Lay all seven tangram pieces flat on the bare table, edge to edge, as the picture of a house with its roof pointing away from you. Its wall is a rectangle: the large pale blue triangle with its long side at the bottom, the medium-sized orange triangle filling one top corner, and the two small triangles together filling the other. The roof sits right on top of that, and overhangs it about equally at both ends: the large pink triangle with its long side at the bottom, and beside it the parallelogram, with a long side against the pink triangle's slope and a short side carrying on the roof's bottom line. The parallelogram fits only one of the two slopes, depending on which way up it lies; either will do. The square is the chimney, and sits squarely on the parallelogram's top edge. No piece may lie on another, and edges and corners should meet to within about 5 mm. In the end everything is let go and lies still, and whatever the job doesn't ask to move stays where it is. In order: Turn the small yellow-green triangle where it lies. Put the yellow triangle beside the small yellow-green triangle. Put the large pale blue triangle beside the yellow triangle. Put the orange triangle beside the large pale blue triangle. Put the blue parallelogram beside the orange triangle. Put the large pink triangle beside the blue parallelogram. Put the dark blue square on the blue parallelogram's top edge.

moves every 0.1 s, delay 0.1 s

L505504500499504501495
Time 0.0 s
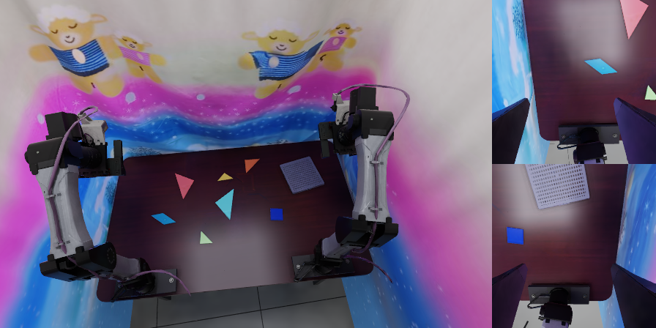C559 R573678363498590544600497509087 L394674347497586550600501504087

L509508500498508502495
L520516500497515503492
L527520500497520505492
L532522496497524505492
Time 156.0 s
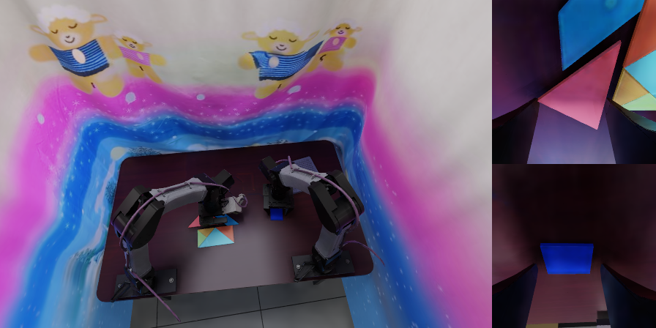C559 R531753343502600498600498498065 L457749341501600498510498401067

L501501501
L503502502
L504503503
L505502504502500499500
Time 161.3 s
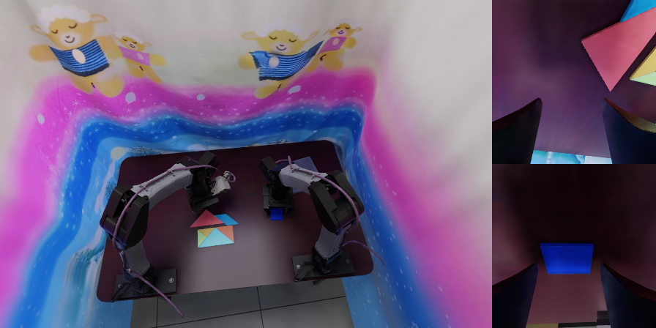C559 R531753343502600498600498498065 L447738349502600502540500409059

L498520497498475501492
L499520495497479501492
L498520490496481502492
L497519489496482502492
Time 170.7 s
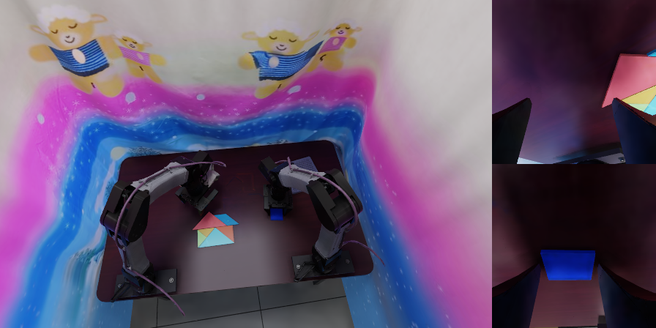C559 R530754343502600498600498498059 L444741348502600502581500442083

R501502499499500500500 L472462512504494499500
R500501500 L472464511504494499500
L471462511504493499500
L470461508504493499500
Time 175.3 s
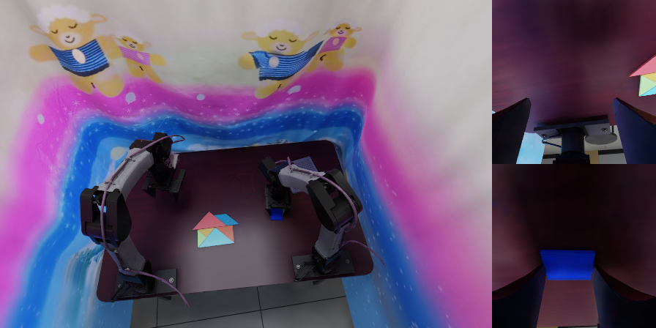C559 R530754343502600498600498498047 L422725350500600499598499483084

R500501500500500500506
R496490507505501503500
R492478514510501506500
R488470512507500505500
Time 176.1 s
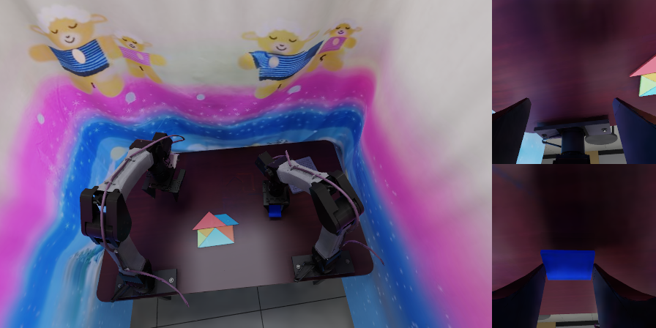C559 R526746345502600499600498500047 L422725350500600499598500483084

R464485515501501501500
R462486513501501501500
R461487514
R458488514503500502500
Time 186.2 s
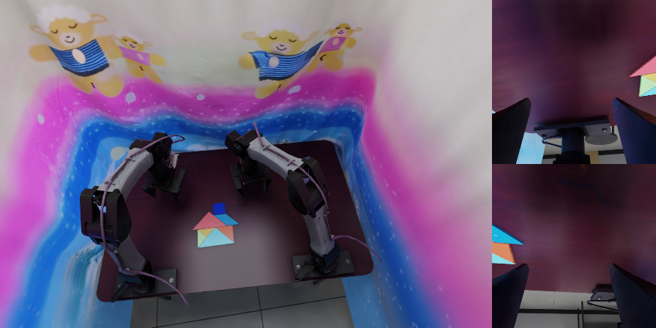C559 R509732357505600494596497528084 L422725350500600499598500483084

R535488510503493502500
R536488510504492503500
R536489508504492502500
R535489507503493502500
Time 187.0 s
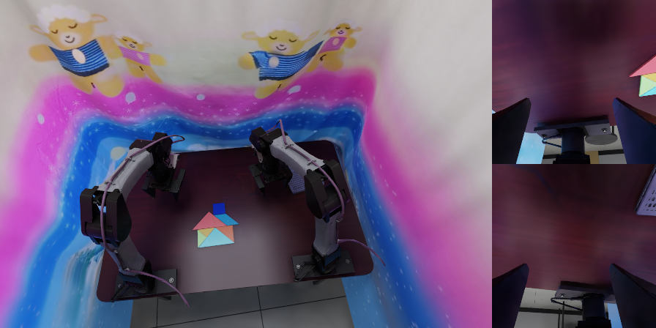C559 R528731358504600494593498538084 L422725350500600499598500483084

R519490506504496502500
R516491507504496502500
R514491507504497501500
R515491506504497501500
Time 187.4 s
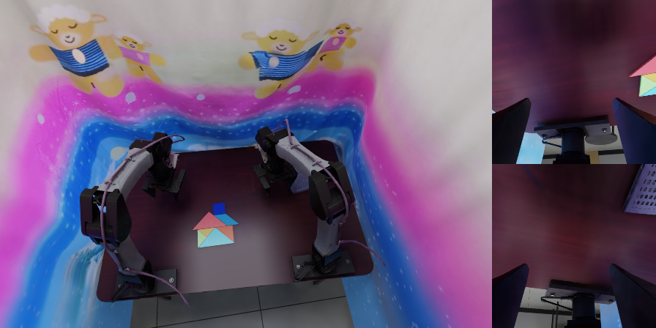C559 R532731358504600494591499541084 L422725350500600499598500483084

R515491505504497501500
R515491506504497502500
R512491507504498502500
R510491506504499501500
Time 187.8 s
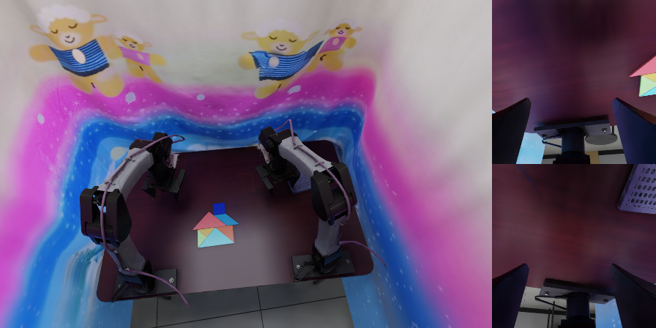C559 R534731358504600494590499543084 L422725350500600499598500483084

R508491506504499501500
R507491506504499501500
R507491506504499501500
R507491506504500501500
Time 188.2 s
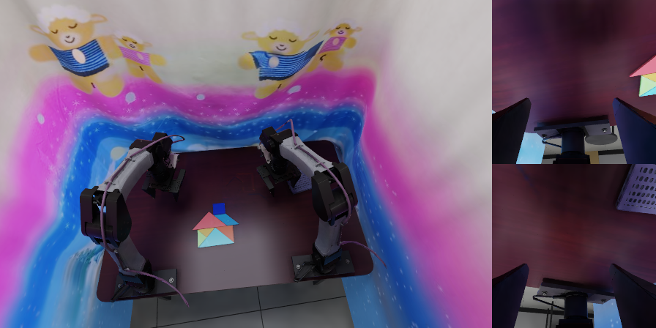C559 R535731357504600494590499543084 L422725350500600499598500483084

R506491506504500501500
R506491506504500501500
R506491507504500501500
R506491507504500501500
R506491507504500501500
R506491507504500501500
R506491506504500501500
R505492506503500501500
R504494505
R503496504
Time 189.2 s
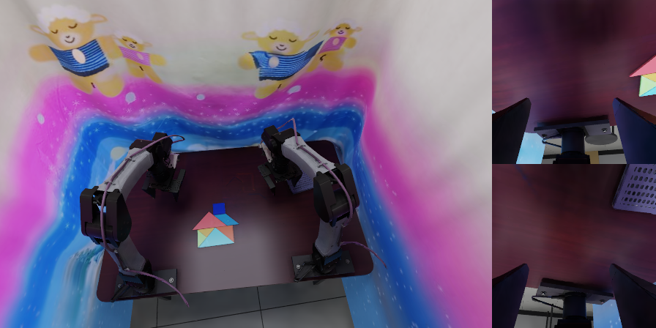C559 R536730358503600496590499543084 L422725350500600499598500483084

R502496504
R502496504
R502496504
R502496504
R502496504
R502496504
R501496503
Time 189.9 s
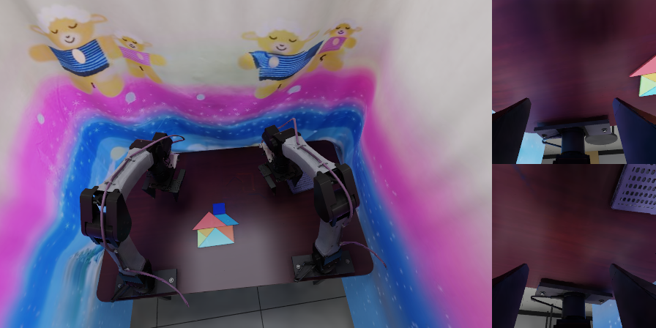C559 R536730358503600496590499543084 L422725350500600499598500483084

R500496503
R500496503
R499496503
R499496503
R500496503
R499496503
R500496503
R499496503
R499496503
R499496503
R499496503
R499496503
R500497502
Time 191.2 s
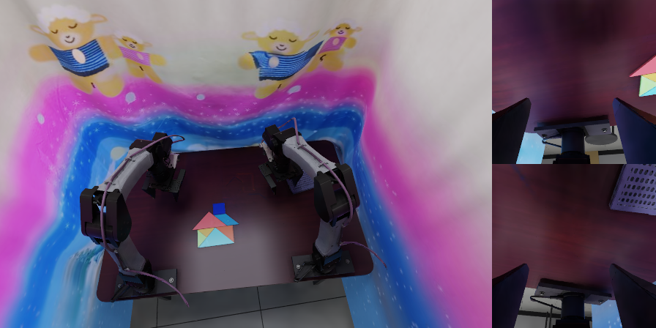C559 R536729359503600496590499543084 L422725350500600499598500483084

R500498501
hold
hold
hold
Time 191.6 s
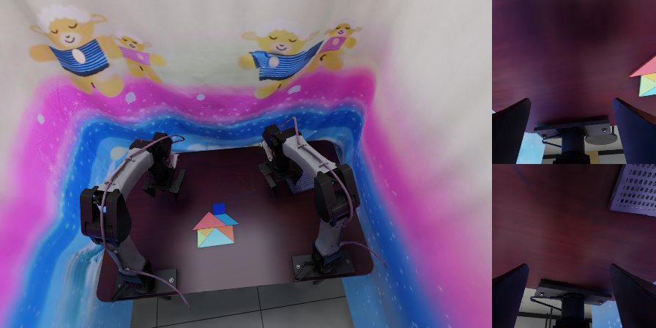C559 R536729359503600497590499543084 L422725350500600499598500483084

hold
hold
hold
hold
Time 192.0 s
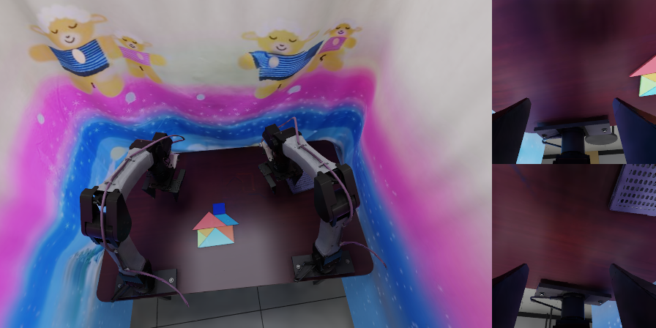C559 R536729359503600497590499543084 L422725350500600499598500483084

done
